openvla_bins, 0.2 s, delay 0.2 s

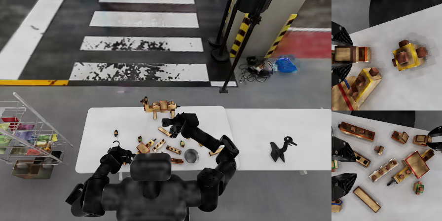R 46 176 1306, -28 54 79, -16 -84 52, 21. L -220 394 1368, 49 48 72, 5 -85 53, 31. Camera 1429, 2 -53 -85

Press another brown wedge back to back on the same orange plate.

128 128 128 128 128 128 56 128 130 127 128 128 128 44
